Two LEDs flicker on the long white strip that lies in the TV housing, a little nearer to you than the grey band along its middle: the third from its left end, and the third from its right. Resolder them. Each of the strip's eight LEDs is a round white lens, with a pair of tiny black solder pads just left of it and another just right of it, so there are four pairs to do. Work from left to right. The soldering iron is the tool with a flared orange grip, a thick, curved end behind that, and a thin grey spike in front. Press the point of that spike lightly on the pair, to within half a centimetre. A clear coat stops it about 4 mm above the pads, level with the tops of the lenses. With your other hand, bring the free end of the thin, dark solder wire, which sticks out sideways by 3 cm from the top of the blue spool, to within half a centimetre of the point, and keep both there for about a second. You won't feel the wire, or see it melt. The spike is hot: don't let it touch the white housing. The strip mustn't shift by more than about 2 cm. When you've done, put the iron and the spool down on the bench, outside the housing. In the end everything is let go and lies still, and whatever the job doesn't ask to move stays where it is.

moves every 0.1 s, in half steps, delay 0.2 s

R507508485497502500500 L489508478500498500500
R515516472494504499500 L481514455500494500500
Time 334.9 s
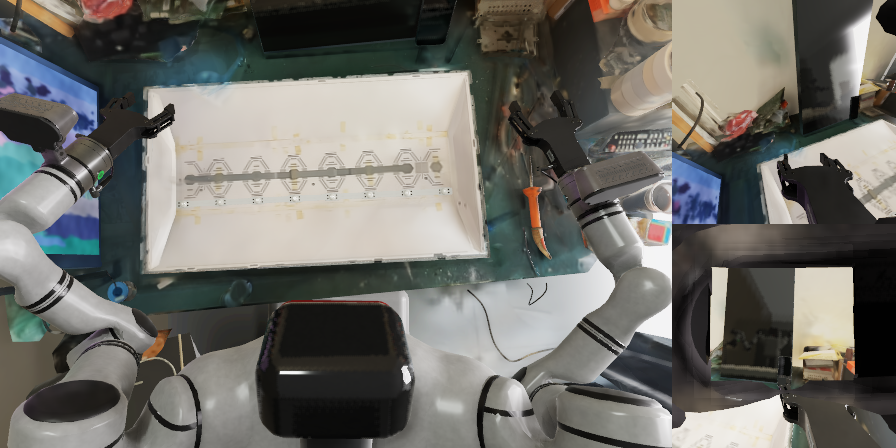C583 R582650321476527593597499525066e573642200 L419652321522559578596502472066e420640221

R520524462493504500500 L472522439499490498500
R522524458493506500500e512484450 L474524435499492498500
R523524457494506499500e514480444 L472526432497492500500e506502422
R521516471 L483518455499494498500e496496439
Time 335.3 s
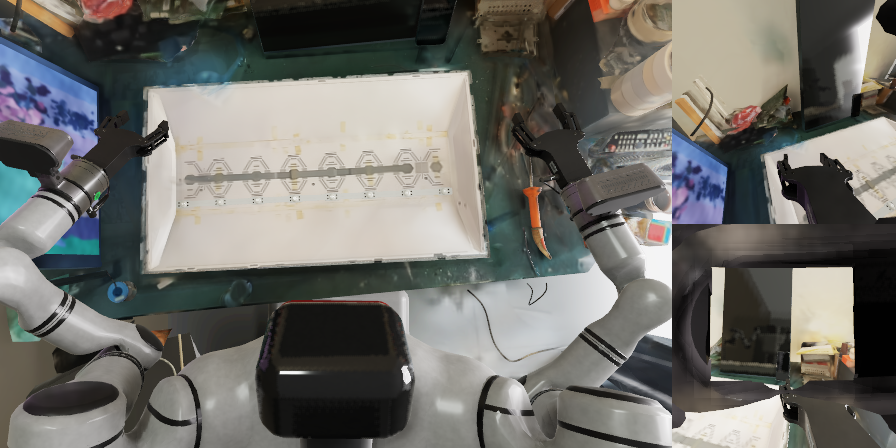C583 R585654315478530593597500523066e573641196 L415655311518559579597502476066e422641214

R519518472496504501500 L478516454499494498500
R516520464493504500500 L474516445500492500500
R522526455492506499500e508478455 L468522434498490501500
R515516472e514478461 L483516458499494498500e508490445
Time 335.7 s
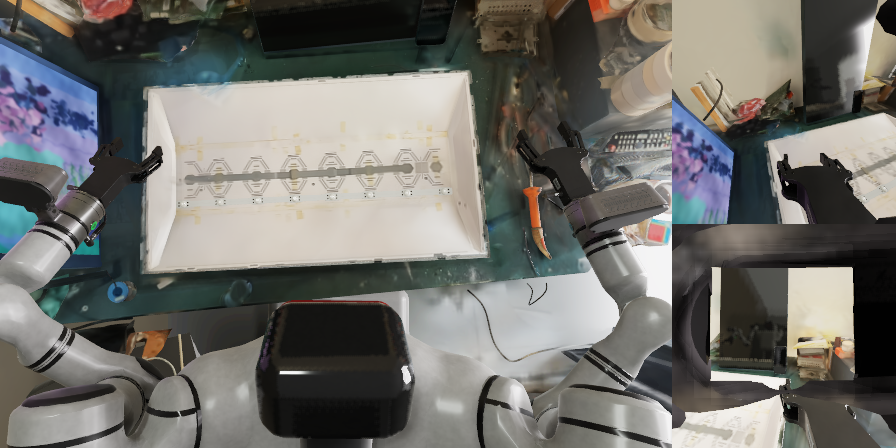C583 R589658307482534592598500520066e574638188 L409659299514560579598502481066e424641201

R518516470494504499500 L482514457499494498500e506486442
R519518465494504499500 L473518444500492500500
R522526458493504500500 L466524431499490498500
R515516472 L482516457499492498500e514484454
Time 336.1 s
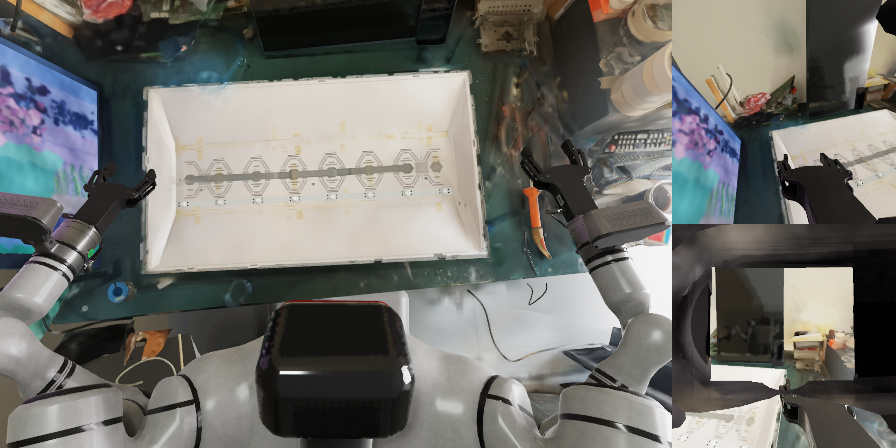C583 R592661302484537591598499517066e575635183 L406662290511560579599502484066e427639191

R515516472496504501500e505480472 L482514457499492498500e512480450
R519520465494504499500e505476465 L475516444500494500500
R527526454493506497500 L468524430497490500500
R517516471494506499500 L482514457499492498500
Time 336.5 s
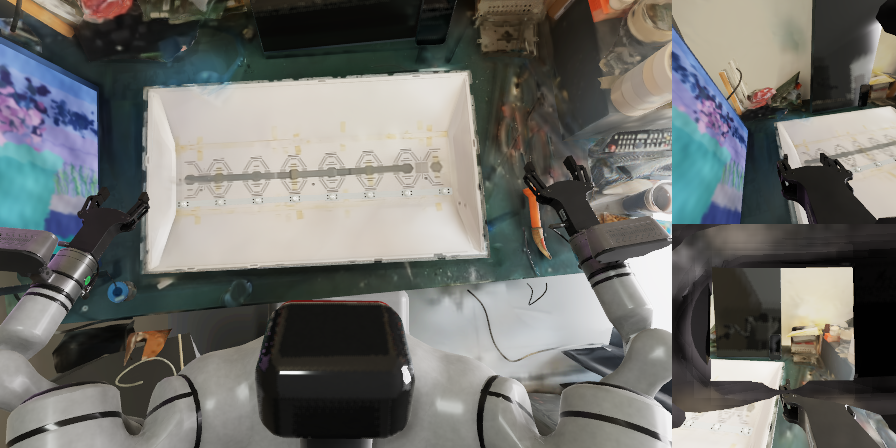C583 R595665295486540590599500515066e574633178 L402666280508560580599502489066e432636182

R514516471496504501500 L486512456499492498500e517476459
R517518466494504499500 L484514443499492498500e523468450
R523526457493506500500e498478472 L472522425497488500500
R512516472e504480478 L482514454499492498500
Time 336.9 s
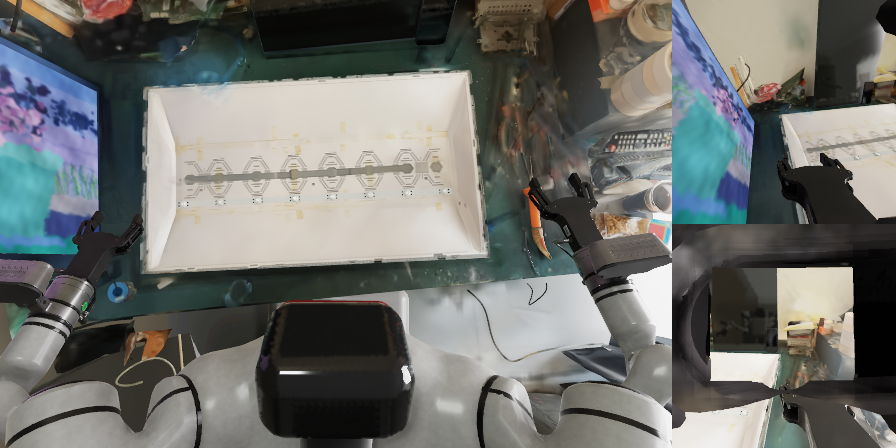C583 R599668289490544589599500512066e573630174 L398669270504560580600501494066e436633176

R517516471494504499500 L488512455500492497500
R519518465494506499500 L490512441500492500500e528470463
R523524457493506500500 L484518425499488498500e533462457
R514516471496504501500 L487512450499490498500
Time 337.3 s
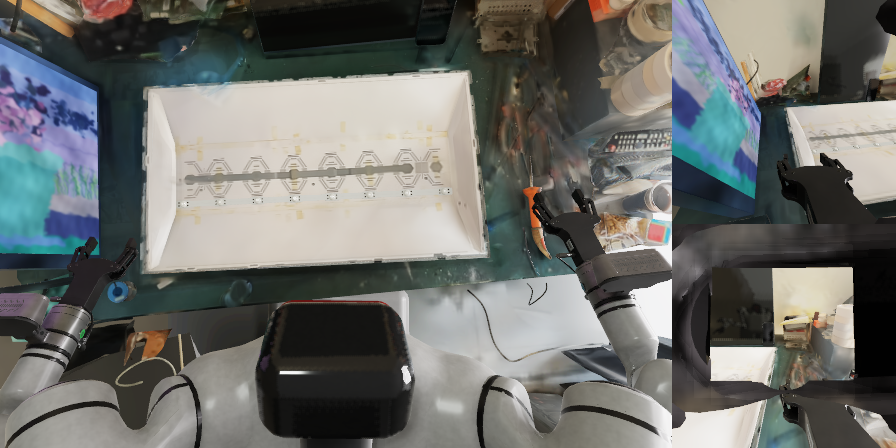C583 R602672282492547588600499509066e573627170 L395672259500560580600501499066e441629170

R512516472496504501500 L488512452499490498500
R516520464496504501500 L491512443500492500500e523472477
R522526458494504499500e499484484 L484518425499488498500e524466471
R513516474e502486486 L487510450499490498500
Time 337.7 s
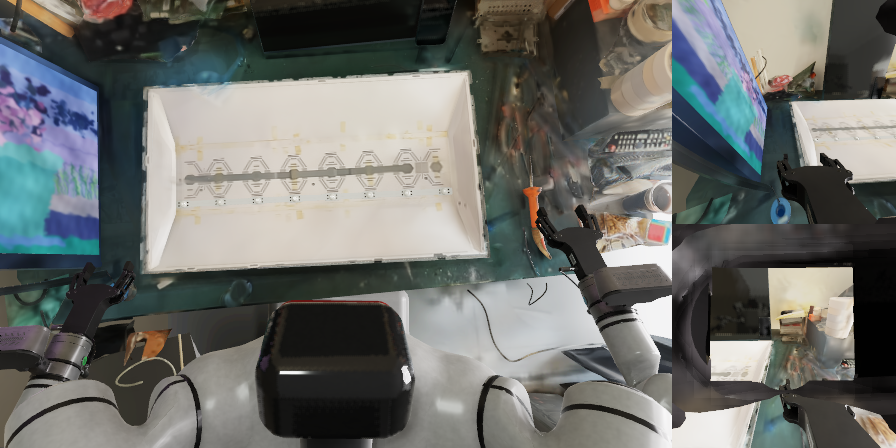C583 R606676276495550586600500506066e571626168 L393674248496561579600501505066e446624165

R510520473496502501500 L489512454499492498500
R512526465 L491516443500492500500
R513532459496504501500 L488522428499488498500e512474482
R509518474 L493512456499492498500e503472480
